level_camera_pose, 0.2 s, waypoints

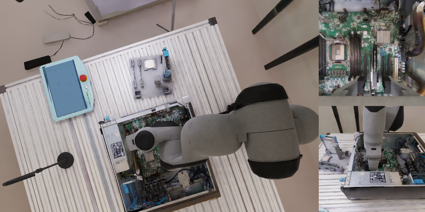R -48 1061 -56, 1 100 0, -96 1 -29, 31. Camera 1169, 0 100 8, 100 0 0
R488765236501600500404501471031

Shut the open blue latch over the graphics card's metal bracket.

R487749240503599490404500471032
